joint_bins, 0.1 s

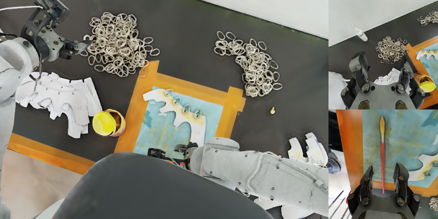R joints -2 -64 -37 -109 -31 -7 41, 231 -22 22, -8 30 -95, 97 26 0, 59. L joints 96 -76 -113 -122 59 -29 -61, 419 342 197, 76 -22 -61, -32 -95 -6, 89. Camera 181 7 1038, 16 7 -98, 38 -92 0

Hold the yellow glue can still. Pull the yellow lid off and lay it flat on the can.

132 130 134 130 134 118 122 211 146 124 128 119 136 118 141 186
